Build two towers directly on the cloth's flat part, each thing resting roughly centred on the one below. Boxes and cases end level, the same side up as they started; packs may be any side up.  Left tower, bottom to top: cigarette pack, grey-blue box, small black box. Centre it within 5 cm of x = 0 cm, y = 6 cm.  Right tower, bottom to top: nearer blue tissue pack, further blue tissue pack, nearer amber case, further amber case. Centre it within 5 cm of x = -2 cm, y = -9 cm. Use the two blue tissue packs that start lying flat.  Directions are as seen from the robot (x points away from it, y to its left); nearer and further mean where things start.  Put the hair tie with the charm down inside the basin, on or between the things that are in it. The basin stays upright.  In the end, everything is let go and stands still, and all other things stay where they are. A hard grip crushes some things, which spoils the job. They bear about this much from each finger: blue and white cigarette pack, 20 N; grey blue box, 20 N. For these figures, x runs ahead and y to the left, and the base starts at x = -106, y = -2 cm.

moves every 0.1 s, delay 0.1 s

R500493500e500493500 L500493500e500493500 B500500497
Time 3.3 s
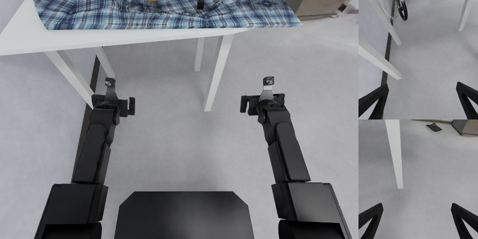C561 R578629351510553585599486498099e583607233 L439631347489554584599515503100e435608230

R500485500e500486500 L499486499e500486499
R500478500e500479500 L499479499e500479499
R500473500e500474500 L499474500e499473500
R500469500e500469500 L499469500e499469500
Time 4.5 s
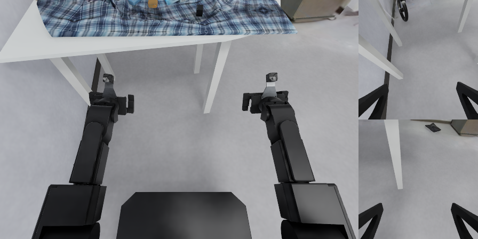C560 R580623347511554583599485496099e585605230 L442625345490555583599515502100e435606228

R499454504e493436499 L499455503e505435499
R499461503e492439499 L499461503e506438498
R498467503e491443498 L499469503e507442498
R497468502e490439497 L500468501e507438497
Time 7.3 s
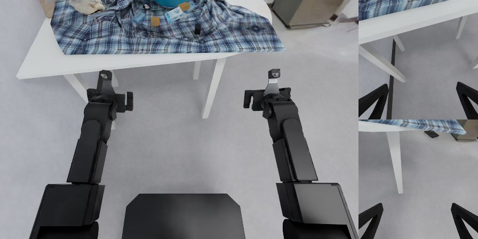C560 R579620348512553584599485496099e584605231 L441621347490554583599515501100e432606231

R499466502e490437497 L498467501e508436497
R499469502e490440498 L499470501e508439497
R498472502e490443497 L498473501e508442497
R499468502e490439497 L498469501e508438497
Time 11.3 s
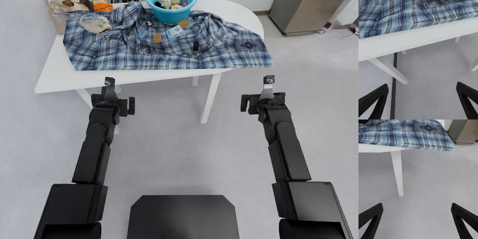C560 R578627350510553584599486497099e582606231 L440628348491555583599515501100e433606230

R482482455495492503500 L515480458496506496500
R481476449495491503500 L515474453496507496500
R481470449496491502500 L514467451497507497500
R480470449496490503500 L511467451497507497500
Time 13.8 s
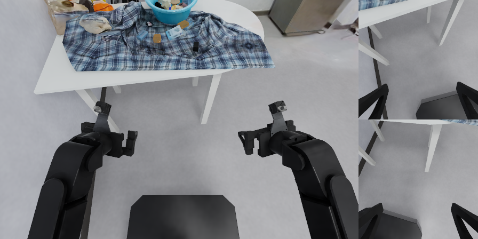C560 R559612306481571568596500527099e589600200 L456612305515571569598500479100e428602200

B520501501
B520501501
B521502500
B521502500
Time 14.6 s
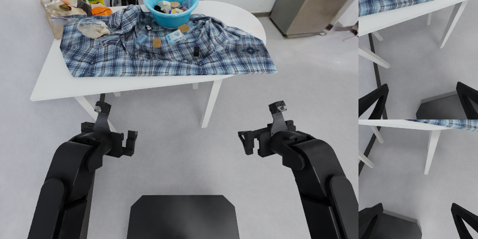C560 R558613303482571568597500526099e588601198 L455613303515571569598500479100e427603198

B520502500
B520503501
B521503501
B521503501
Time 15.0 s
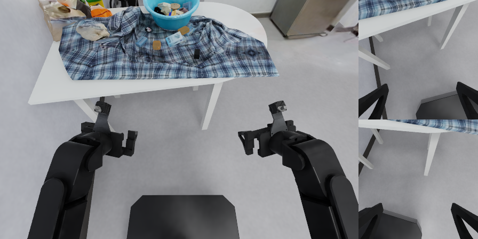C560 R559613306482571568597500525099e588601200 L455613307516571569597500478100e427603201

B521502501
B521502501
B520502501
B520502501
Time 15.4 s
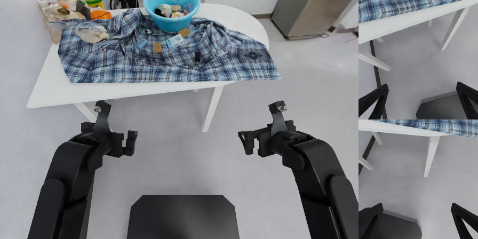C560 R560613307481571568596500527099e590601202 L456613306515571569598500479100e429603201

B520503501
B520503501
B521503501
B521502501
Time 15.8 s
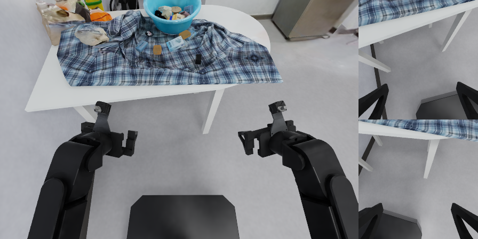C560 R559614303481571568596500527099e589602197 L455614302515571569598500479100e428603196

B521502501
B521502500
B521502501
B520502501
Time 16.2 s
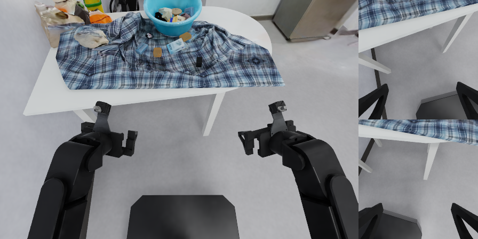C560 R562611304482571568597500525099e591599199 L459611305516571569597500478100e430600200

B520502501
B520503501
B520503500
B521503501
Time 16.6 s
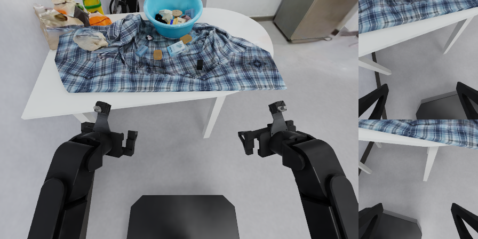C560 R558613307481571568596500527099e589601201 L455613306515571569598500479100e428603200

B521502501
B521502501
B521502501
B520502501
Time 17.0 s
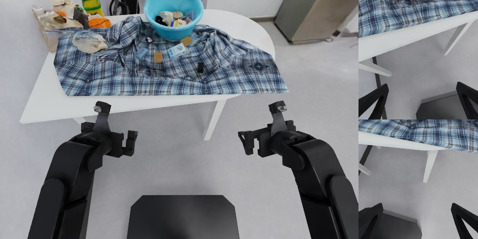C560 R563613308483571568597500525099e591601202 L459613309516571569597500477100e430603204

B520503501
B520503501
B520503501
B521502501
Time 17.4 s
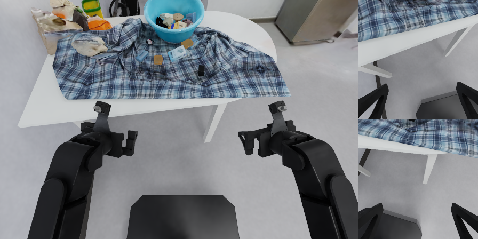C561 R554609303481571568596500527099e584597198 L450609303515571569598500479100e424599197

B521502500
B521502500
B521502501
B521502501
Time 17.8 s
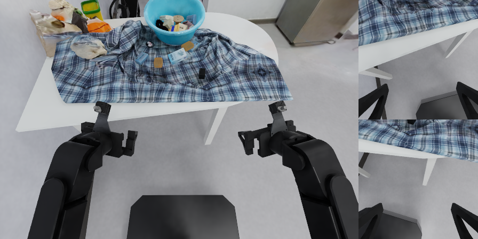C560 R559611305481571568596500527099e590599200 L456611304515571569598500479100e429600198

B520502501
B520503501
B520503501
B520503501
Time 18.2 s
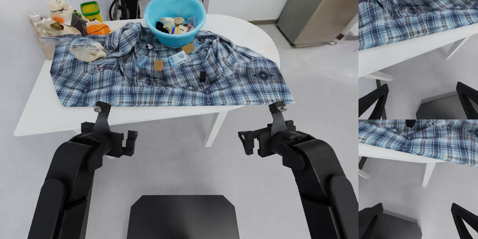C561 R558614307481571568596500527099e588602202 L454614306514571569598500479100e427604200

B521502501
B521502501
B521502501
B521502501
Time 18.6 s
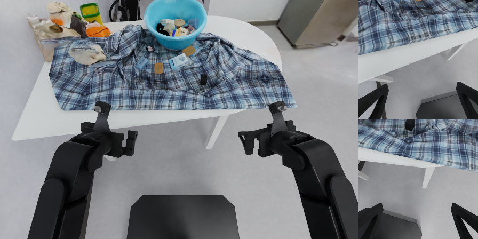C560 R556609308481571568596500527099e587597203 L453609307515571569598500479100e426598201

B520502500
B520503501
B520503501
B520503501
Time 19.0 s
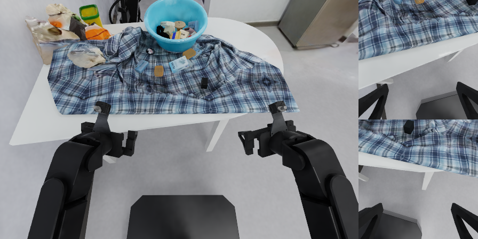C560 R558612306481571568596500527099e589600201 L454612305514571569598500480100e428602199

B521502501
B521502501
B521502501
B521502501
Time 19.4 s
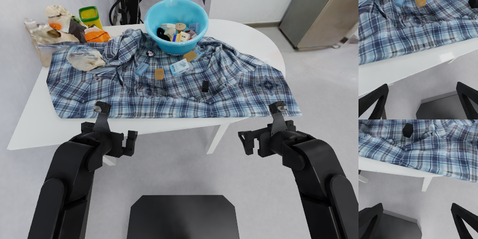C560 R560613307482571568597500526099e589601202 L456613307515571569598500478100e429602202

B521502501
B520502501
B520503500
B520503500
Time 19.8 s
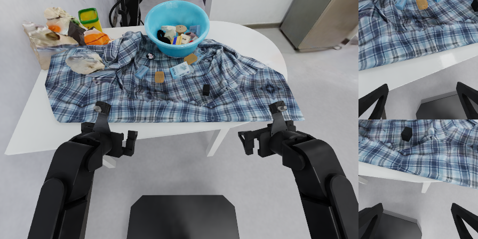C560 R562613307482571568597500526099e591601202 L459613308515571569598500478100e430603202

B520503501
B521502501
B521502501
B521502501
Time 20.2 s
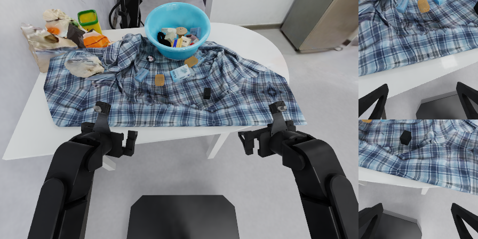C560 R560613306481571568596500527099e591601201 L457613306515571569598500479100e430602200

B521502501
B521503501
B520503501
B520503501
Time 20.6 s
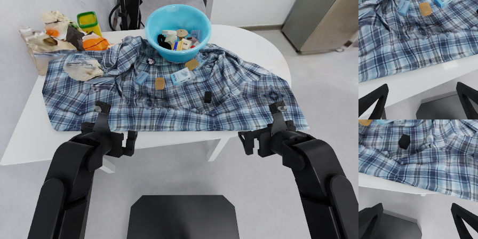C560 R558613307481571568596500527099e588601201 L454613306515571569598500479100e428602200

B520502501
B520502501
B521502501
B521502501
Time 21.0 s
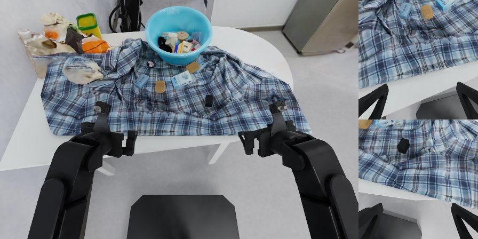C560 R556612306481571568596500527099e587600200 L453612305514571569598500479100e426602199

B521502500
B521502500
B520502501
B520503501
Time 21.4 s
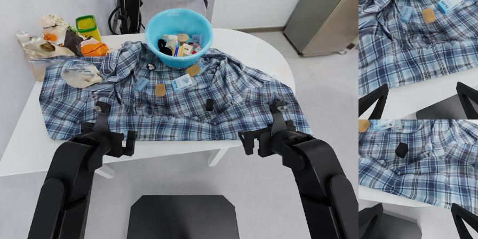C561 R559613306482571568597500526099e588601200 L455613306515571569598500478100e427603200

B520503501
B520503501
B521502501
B521502501
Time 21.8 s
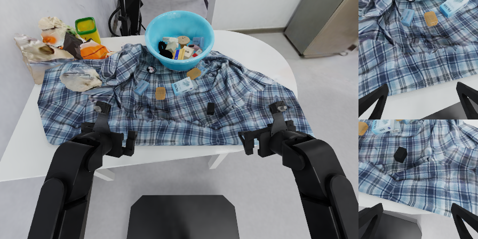C560 R557613305482571568597500526099e586601200 L453613306515571569598500478100e425602200

B521502501
B521502501
B521502500
B520503500
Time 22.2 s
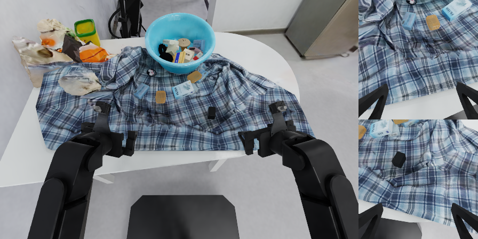C561 R558613305481571568596500527099e589601200 L455613304514571569598500479100e428602198

B520503501
B520503501
B520502501
B521502501
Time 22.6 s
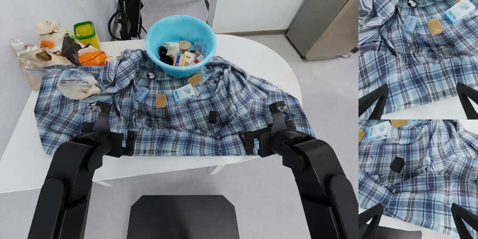C561 R561614305481571568596500527099e591603200 L457614304514571569598500479100e431604198

B521502501
B521502501
B521502501
B521502501
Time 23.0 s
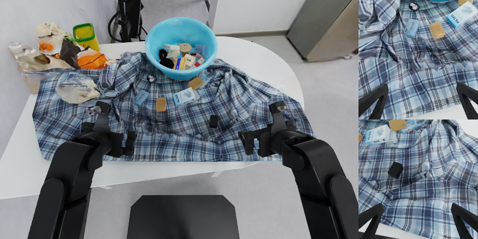C561 R556612305481571568596500527099e587600199 L453612304515571569598500479100e426601198

B520503501
B520503501
B520503500
B520502500
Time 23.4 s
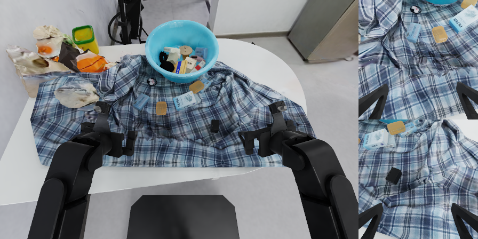C560 R560613307481571568596500527099e590601201 L456613306515571569598500479100e429602200

B521502501
B521502501
B521502501
B521502501
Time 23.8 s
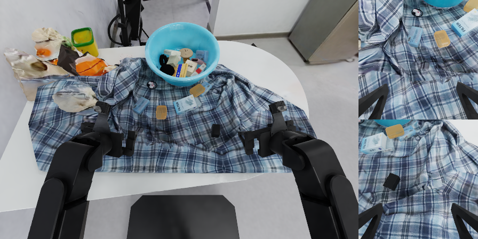C560 R560612306481571568596500527099e590600200 L456612305515571569598500479100e429602199

B521502501
B520503501
B520503501
B520503500
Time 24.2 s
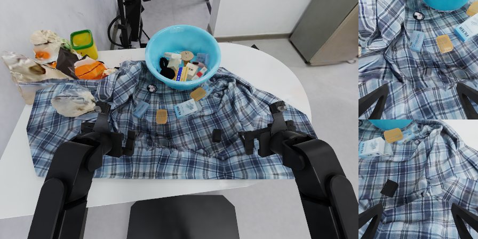C560 R559613307481571568596500527099e590601202 L456613306515571569598500479100e429603200

B520502500
B521502501
B521502501
B521502501
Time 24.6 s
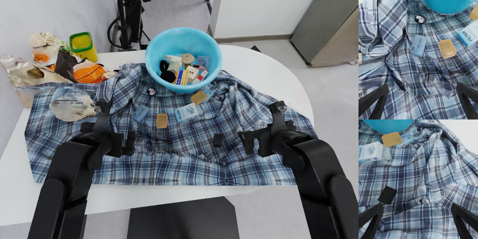C560 R559614303481571568596500527099e589602198 L455614303515571569598500479100e428603197

B521502501
B521502501
B520503501
B520503501
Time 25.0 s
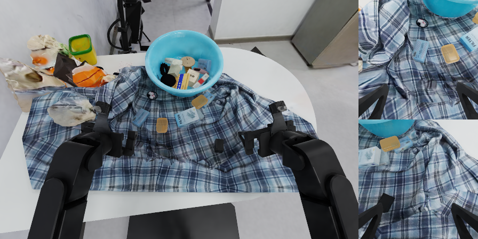C560 R563613304482571568597500526099e592601198 L459613304516571569598500478100e431602199

B520503501
B520502501
B516502500
B511502500
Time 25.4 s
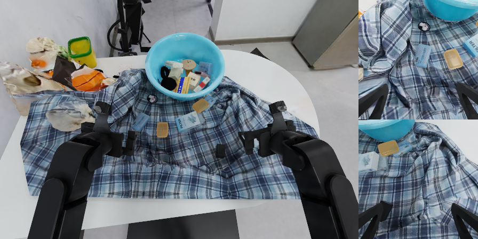C560 R558612308480571568596500528099e589600203 L454612306514571569598500480100e428602200

B506501500
hold
hold
hold
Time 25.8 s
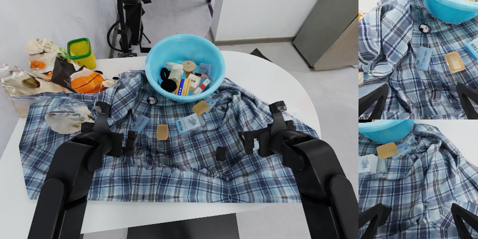C560 R556614307482571568597500526099e585602202 L452614308515571569598500478100e423604203

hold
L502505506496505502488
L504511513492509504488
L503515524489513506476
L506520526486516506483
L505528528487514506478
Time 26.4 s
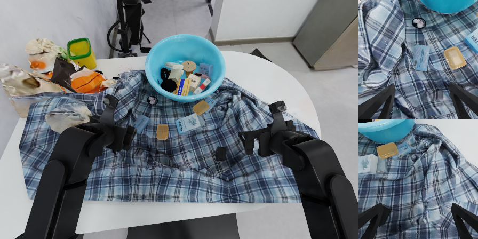C560 R556614307482571568597500526099e585602202 L454617312520579557593502465073e419604213

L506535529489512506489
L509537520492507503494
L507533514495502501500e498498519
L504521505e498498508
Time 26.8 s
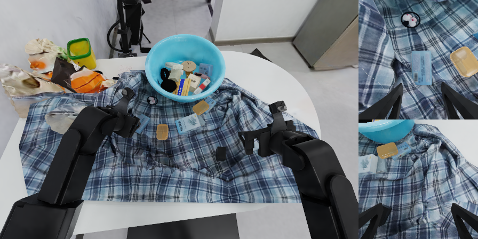C560 R556614307482571568597500526099e585602202 L456628322523586546588502452056e415603229

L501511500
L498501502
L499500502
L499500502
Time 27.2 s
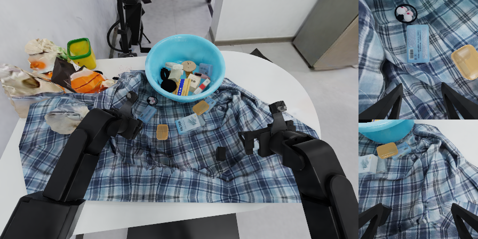C560 R556614307482571568597500526099e585602202 L457632322523587544587501451056e414603230

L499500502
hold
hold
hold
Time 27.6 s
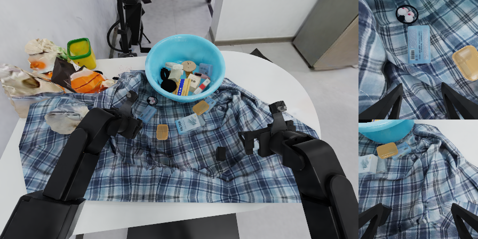C560 R556614307482571568597500526099e585602202 L457632323522587544587502451056e414603231

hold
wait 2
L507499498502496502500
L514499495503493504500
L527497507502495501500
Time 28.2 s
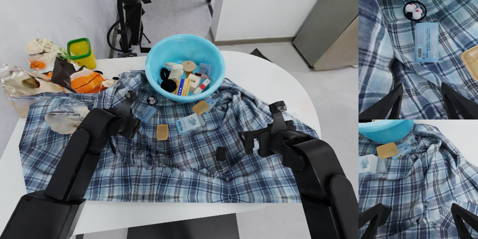C560 R556614307482571568597500526099e585602202 L454632324515587546590508456056e415603231

L532497520502497499500
L522495533503496500500
L515504534501497500500
L516514529
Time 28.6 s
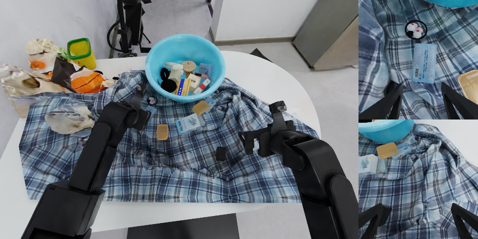C560 R556614307482571568597500526099e585602202 L462631332509586551592512462056e424606238

L512521520
L510521513
L508519504
L508515501
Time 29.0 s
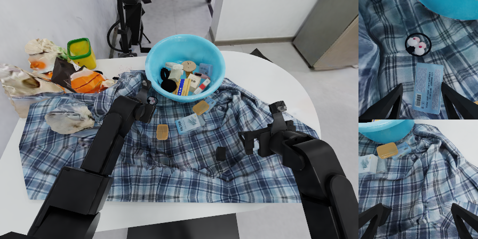C560 R556614307482571568597500526099e585602202 L464637341509586551592512463056e427606245

L508509500
L508506500
L509502500500500498495
L509500500500500499495
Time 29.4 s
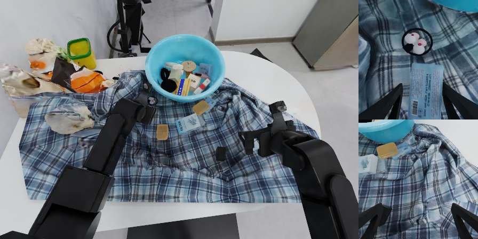C560 R556614307482571568597500526099e585602202 L463641341509586550592512463055e427606245

L509499499500500499495
L509499499500500498495
L508499499500501498495
L508499499500501498495
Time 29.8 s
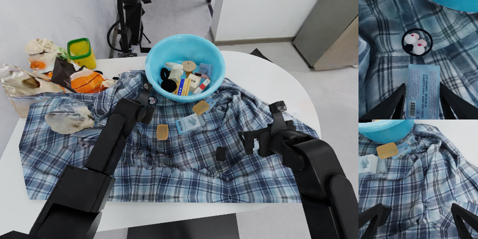C560 R556614307482571568597500526099e585602202 L464641341508586550592513463047e427606245

L506499499500500498495
L504499499500500499495
L502499499500500499495
L501499499500500499495
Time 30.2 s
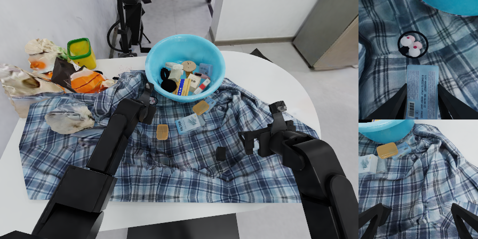C560 R556614307482571568597500526099e585602202 L465641341509586550592512463039e428606245

L500499500500500500495
L500499500500500500495
L500499500500500500495
L500487498500500500508
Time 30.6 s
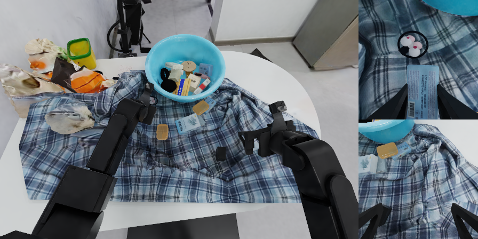C560 R556614307482571568597500526099e585602202 L465641341509586550592512463038e428606245

L499476495
L500464494
L497462492
L496475494
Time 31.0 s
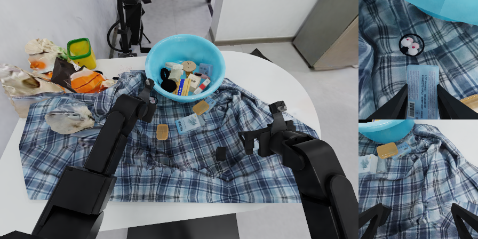C560 R556614307482571568597500526099e585602202 L466633339510587548592511462038e428606245

L495489498
L493499498
L493500498
L493500499
